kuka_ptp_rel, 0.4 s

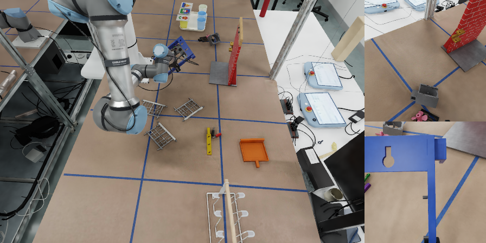R joints 16 -73 105 -40 91 51, 322 -62 101, 26 58 -77, 57 -74 -36, 9. L joints -72 -86 -112 -142 -136 -25, 500 479 316, 37 -45 -81, -64 -76 13, 25. Camera 403 -1124 972, -2 58 -82, 100 6 1

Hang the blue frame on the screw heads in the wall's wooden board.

R: PTP_REL {A1 6.86, A2 6.48, A3 -12.28, A4 28.88, A5 12.72, A6 -12.77}
R: GRIP(0.0)
L: PTP_REL {A1 11.46, A2 -5.83, A3 4.87, A4 -18.92, A5 6.30, A6 -4.68}
L: GRIP(23.4)
